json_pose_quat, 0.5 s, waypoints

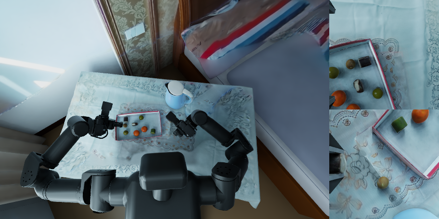R 320 -92 101, 17 19 -97, 73 -68 -1, 31. L 371 308 173, 38 -10 -92, -26 -97 0, 107. Camera 64 -15 1219, 34 0 -94, -2 -100 -1
{"right": {"position": [0.320, -0.092, 0.101], "rotation": [0.053, -0.910, -0.394, -0.114], "gripper": 0.031}, "left": {"position": [0.371, 0.308, 0.173], "rotation": [0.027, 0.971, -0.128, 0.200], "gripper": 0.107}}

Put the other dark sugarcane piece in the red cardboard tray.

{"right": {"position": [0.389, 0.027, 0.079], "rotation": [0.080, -0.759, -0.638, -0.097], "gripper": 0.020}, "left": {"rotation": [0.027, 0.971, -0.129, 0.199], "gripper": 0.106}}
